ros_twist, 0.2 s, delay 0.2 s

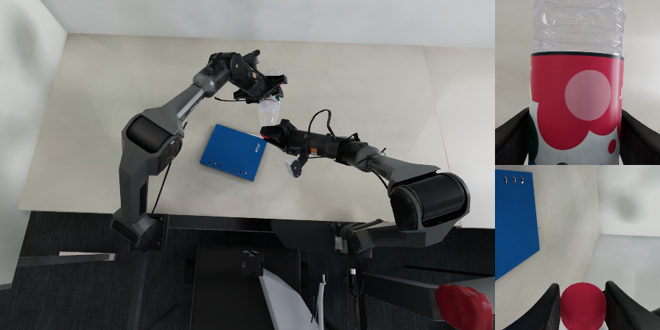R 267 -37 174, 32 88 -35, 14 32 94, 31. L 402 -49 155, 15 -55 -82, 2 -83 55, 59. Camera -41 15 878, 29 0 -96, 3 -100 1

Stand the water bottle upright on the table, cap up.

right_twist: {linear: {x: -0.002, y: 0.005, z: 0.007}, angular: {x: 0.01, y: -0.02, z: 0.02}}
right_gripper: {position: 0.023}
left_twist: {linear: {x: 0.008, y: 0.003, z: 0.000}, angular: {x: 0.00, y: -0.01, z: 0.01}}
left_gripper: {position: 0.058}
